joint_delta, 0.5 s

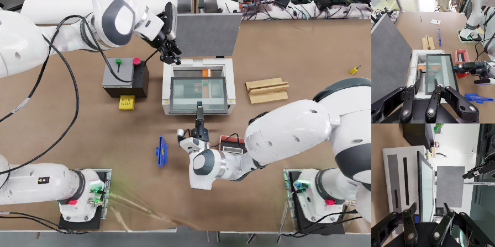R joints 60 34 24 -121 -101 88 61, 325 -11 165, 99 -2 -14, 14 1 99, 75. L joints 5 7 -42 -115 -31 136 74, 472 78 318, -2 -53 -85, -100 2 1, 41. Camera -14 35 938, 32 2 -95, 0 -100 -2

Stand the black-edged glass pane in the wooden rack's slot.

R501501501500499498506458 L500500500500500500500499
